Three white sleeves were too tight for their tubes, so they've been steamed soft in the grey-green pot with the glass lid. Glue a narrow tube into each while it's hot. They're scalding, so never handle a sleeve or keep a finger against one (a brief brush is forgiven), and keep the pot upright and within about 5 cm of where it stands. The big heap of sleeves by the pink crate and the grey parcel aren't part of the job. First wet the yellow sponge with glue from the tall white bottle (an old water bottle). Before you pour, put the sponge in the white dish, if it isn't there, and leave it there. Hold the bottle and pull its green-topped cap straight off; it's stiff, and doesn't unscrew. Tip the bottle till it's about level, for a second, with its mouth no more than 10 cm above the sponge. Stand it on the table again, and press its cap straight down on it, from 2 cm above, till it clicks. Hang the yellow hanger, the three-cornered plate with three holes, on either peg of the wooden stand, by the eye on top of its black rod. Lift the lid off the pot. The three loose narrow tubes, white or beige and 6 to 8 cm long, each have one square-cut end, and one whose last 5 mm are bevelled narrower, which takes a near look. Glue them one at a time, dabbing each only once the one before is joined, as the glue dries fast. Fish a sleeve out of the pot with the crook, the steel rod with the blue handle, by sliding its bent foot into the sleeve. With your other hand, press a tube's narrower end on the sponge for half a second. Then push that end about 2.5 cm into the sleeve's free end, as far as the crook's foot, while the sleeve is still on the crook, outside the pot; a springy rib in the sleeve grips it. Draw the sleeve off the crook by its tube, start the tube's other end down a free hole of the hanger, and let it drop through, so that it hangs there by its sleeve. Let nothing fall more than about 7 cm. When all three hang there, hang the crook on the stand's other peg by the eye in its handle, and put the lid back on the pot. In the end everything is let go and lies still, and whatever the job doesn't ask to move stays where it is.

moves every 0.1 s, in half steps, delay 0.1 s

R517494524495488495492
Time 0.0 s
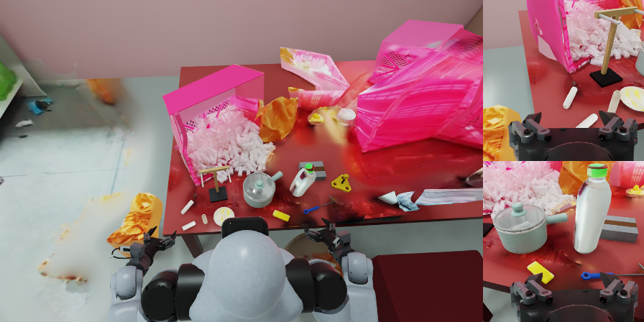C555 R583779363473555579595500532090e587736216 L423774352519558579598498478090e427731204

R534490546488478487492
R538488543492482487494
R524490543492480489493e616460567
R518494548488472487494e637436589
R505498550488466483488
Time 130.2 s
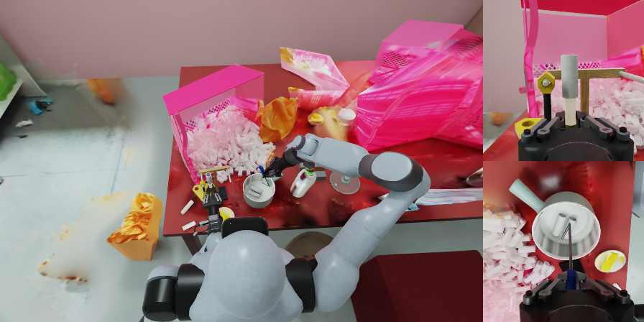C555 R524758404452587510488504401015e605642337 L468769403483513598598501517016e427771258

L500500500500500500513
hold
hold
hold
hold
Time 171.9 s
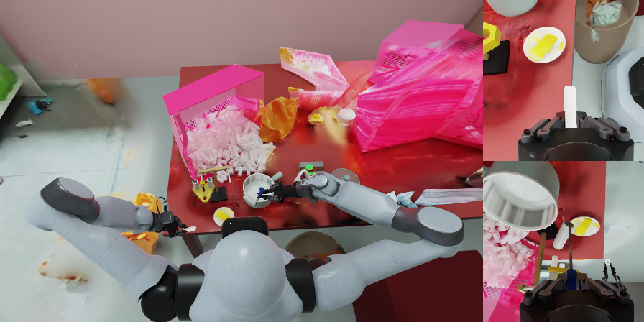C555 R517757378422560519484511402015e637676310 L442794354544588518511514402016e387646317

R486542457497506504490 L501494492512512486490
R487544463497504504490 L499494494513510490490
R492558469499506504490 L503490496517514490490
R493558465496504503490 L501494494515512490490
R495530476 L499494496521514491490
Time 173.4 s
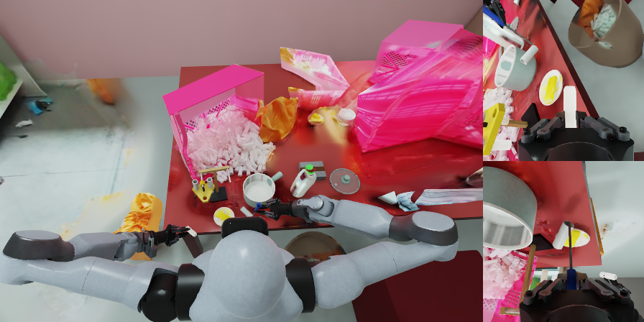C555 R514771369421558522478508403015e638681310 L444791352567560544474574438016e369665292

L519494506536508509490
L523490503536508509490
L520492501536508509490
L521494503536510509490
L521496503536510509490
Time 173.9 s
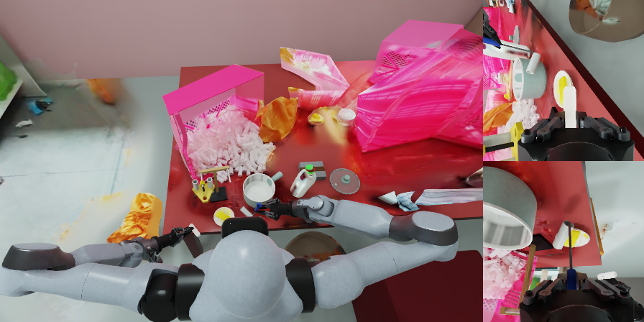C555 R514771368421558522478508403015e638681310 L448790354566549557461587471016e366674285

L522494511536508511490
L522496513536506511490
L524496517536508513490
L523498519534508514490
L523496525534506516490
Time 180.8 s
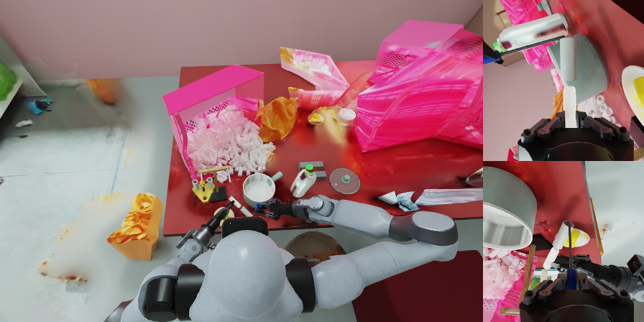C555 R514771368421558522478508403015e638681310 L492788389558504581464591521016e401758258

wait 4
L502502502
L504506501
L508508497
L511508492
L509506493
L509508493
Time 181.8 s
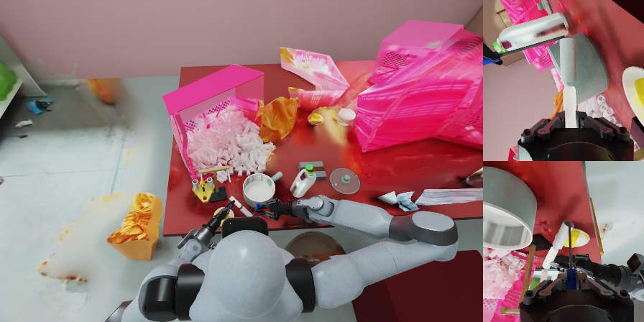C555 R514771368421558522478508403015e638681310 L493789389558503581464591522016e401759258

L511508490
L513510488
L513510488
L513510488
L513510488
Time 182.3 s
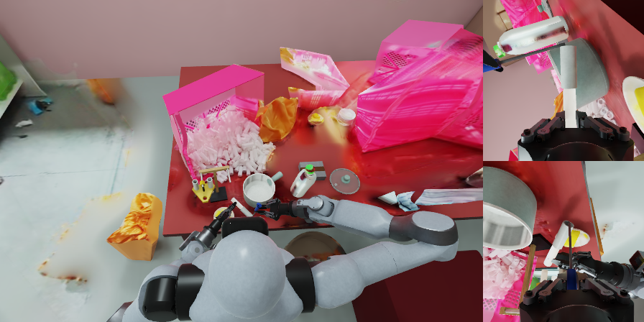C555 R514771368421558522478508403015e638681310 L495790388558503582464591522016e402759257

L513510490
L515510490
L515510488
L516512486
L516512486
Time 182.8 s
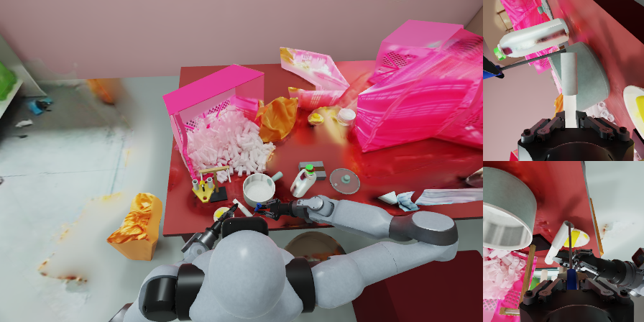C555 R514771368421558522478508403015e638681310 L497790386558503582464591522016e404760257

L516512486
L511508490
L507508493
L505506493
L505506493
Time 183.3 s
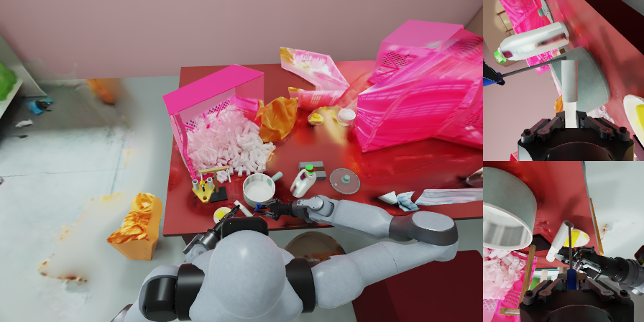C555 R514771368421558522478508403015e638681310 L499791385558503582464591522016e404760256

L505506495
L503504496
L503504496
L503504496
L503504496
L503504496
L503504496
L504504497
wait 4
L495492505
L489482508
L473472522
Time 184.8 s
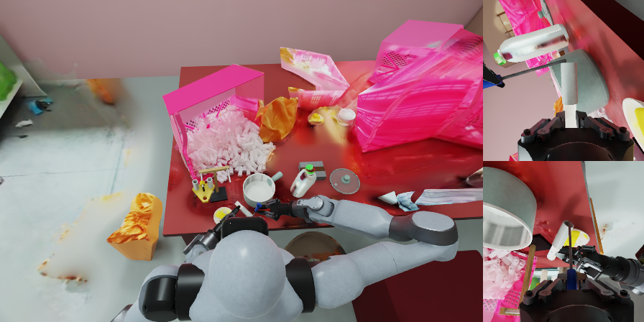C555 R514771368421558522478508403015e638681310 L499792384558504581464591521016e404760256

L458466534
L451466541
L455468538
L456464516490500489490
L455458494479502479490
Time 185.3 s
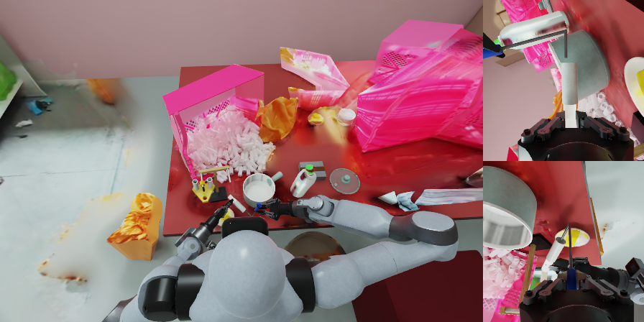C555 R514771368421557522478508403015e638681310 L490786390559505581466592519016e399756258

L455456482475504475490
L455456482475506475490
L455456482475506475490
L455458482475504477490
L457460483475504477490
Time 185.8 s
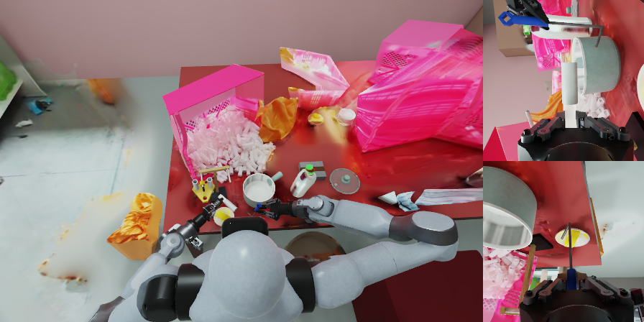C555 R514771368421558522478508403015e638681310 L480777385564510576489599496016e389746255

L458462485475506475490
L460468489475506475490
L460472491473504477490
L463476493473504477490
L467478494473504477490
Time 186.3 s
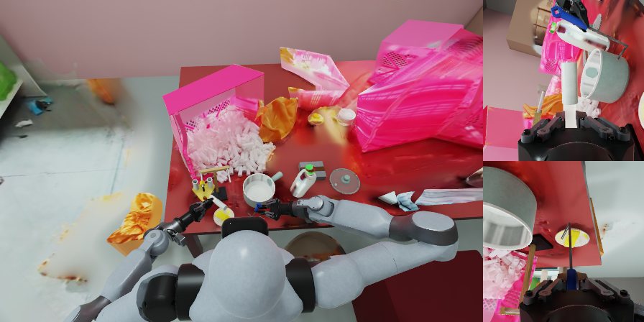C555 R514771368421558522478508403015e638681310 L471769381571513570511595471016e380734254

L467486498473502477490
L468488502473502477490
L470494504473502477490
L473496506473502479490
L475496507471504478490
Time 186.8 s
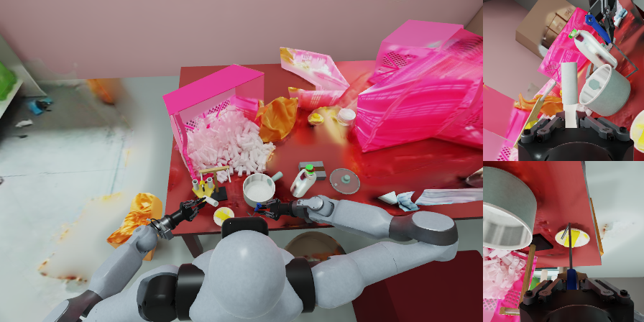C555 R514771368421558522478508403015e638681310 L464765380576514563532577445016e374724258

L475498509471504478490
L475500511473502477490
L477498509473502477490e496498513
L477500509471502478490e499506510
L478498513473502477490
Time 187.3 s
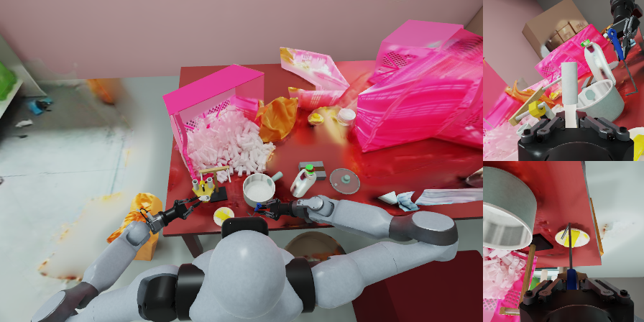C555 R514771368421558522478508403015e638681310 L459764380581513557543554427016e371720262

L492504515484500488490
L506508515494498497490
L516504512e518540498
L513502510e518540496
L508498513
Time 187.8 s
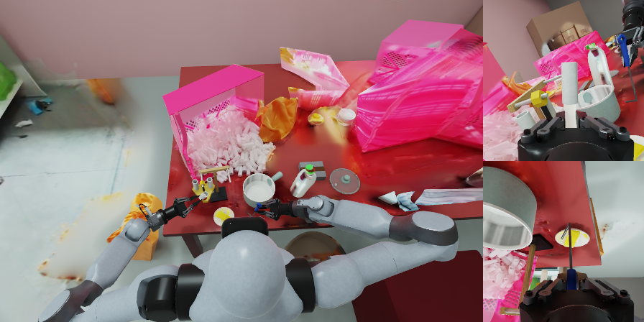C555 R514771368421558522478508403015e638681310 L459766382582513556546542422016e373725263

L506500513500500498490
L508502511
L508502511
L505500507
Le506512497
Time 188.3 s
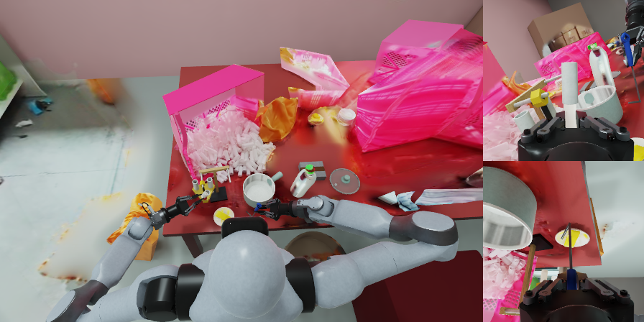C555 R514771368421558522478508403015e638681310 L461767385582512556547541422016e375730264

Le506508497
L496496503
L498496502
L498496502
L498496502
L498496502
L498496502
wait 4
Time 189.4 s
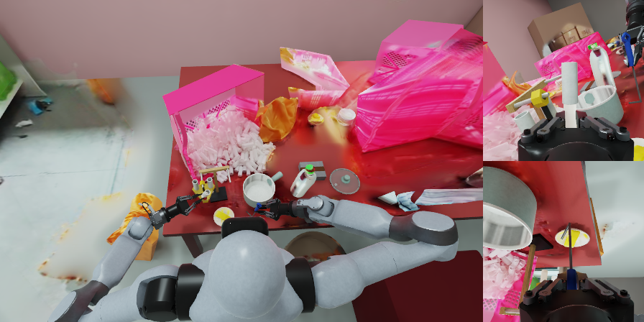C555 R514771368421558522478508403015e638681310 L461766385582513556547541422016e376731264

hold
L500504500
L502510502
L502514502
L500516500
L503510496
L507506493e511514489
L511504490496500497490e511514489
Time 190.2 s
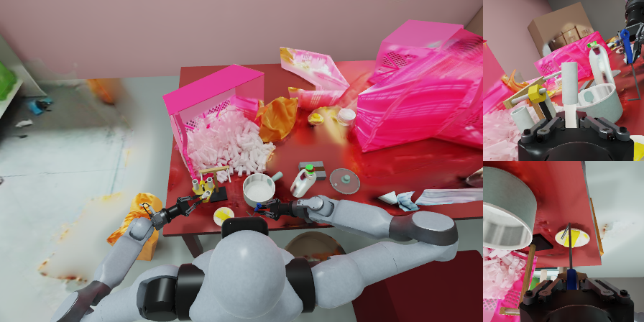C555 R514771368421558522478508403015e638681310 L462769385582513556547541422016e377733264

L509502493493500493490
L504498497486500484490
L498500502477500477490
L493506507472500473490
L491506509474500473490
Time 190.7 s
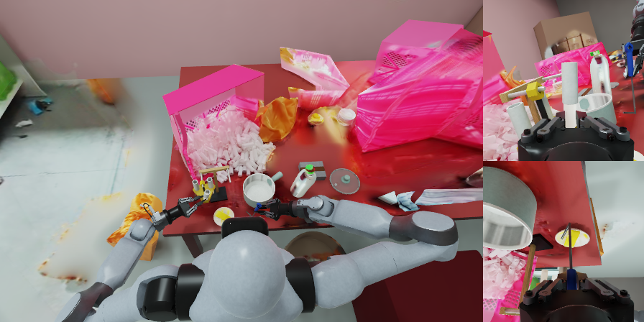C555 R514771368421558522478508403015e638681310 L462768384584508554551520417016e379736263

L491512509477498477490
L491514509479498481490
L497510504488500487490
L498506502e510514499
hold
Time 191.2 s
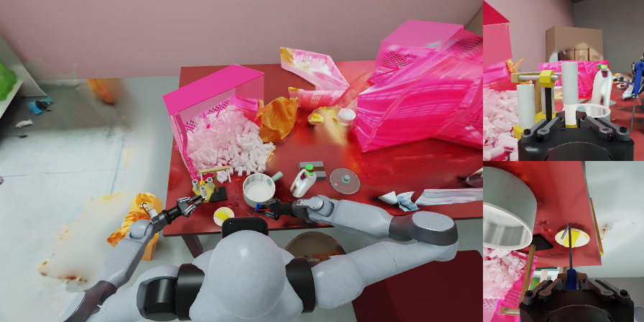C555 R514771368421558522478508403015e638681310 L461769385585503553553501415016e380739265

hold
hold
hold
hold
hold
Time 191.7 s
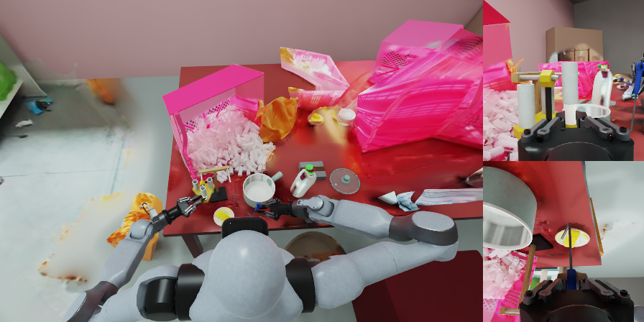C555 R514771368421558522478508403015e638681310 L461769385584503553553501415016e381740265

hold
L500500500500500502524
L500500500500500500524
L500498502500500500520
L500498502500500500505
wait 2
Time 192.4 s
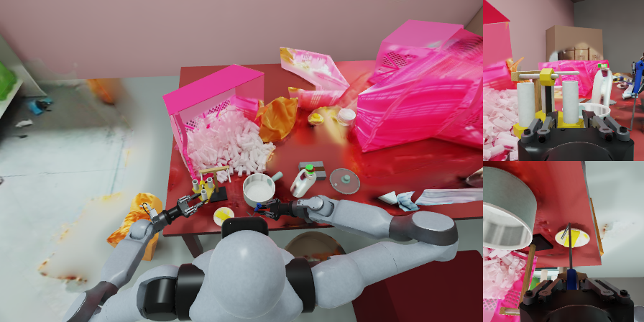C555 R514771368421558522478508403015e637680314 L461770385584503553553501415038e381739264

hold
R479502513500484498490 L480498488
R459506526499468494490 L460498475
R453508542499462490490 L447502467
R455510544499464490490 L447506467
R456508546501464492490e427490600 L467506480
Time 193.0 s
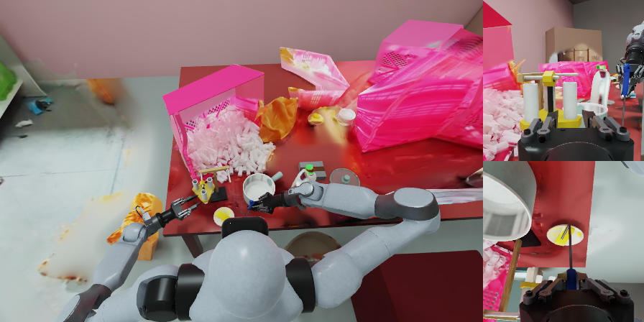C555 R505772372421562500504506400015e625675332 L452769380585503553553501415038e378735262

R455508544499462492490 L489504493
R454508546499464492490
R454508548501464492490
R472506534501480496490
R476504531501484496490
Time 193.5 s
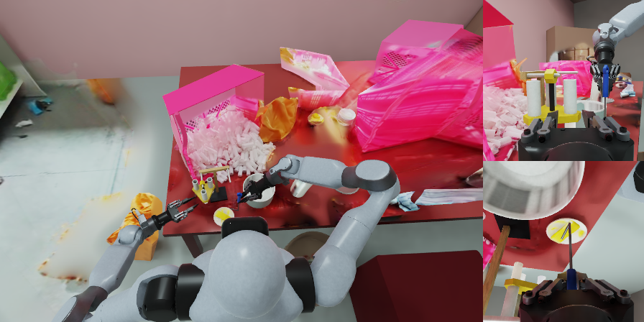C555 R496774380429566477534504406015e607674352 L451769379584503553553501415038e377733260

R475508523497480494490
R467502529499478496490
R483504524500488498490
R489502524500494498490 Le505508495
R493502521 Le505508495
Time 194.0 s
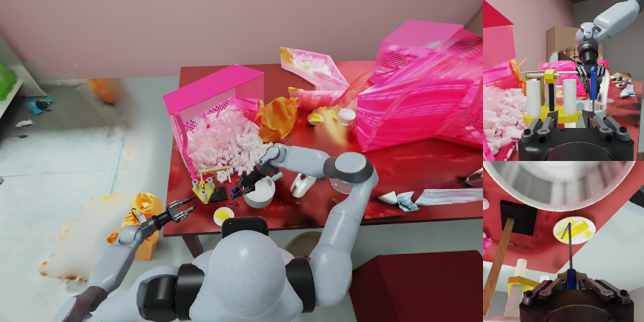C555 R491775384435568466548501412015e594676360 L451769379584503553553501415038e377733260

R491500521e489514508
R496500517500498500490
R496500513
R494500515502498500490
R494502513
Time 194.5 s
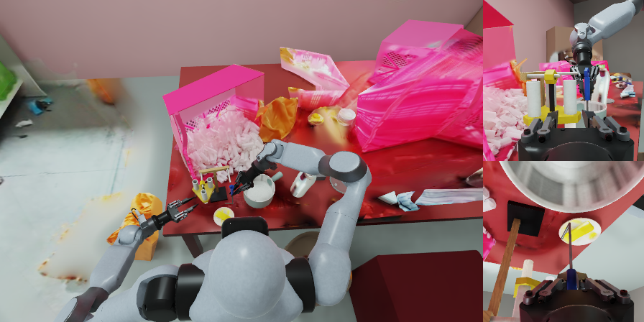C555 R489775388437569465550501413015e591678362 L451769379584503553553501416038e378734260

R495500511500498500490
R499500506
R499500504
hold
hold
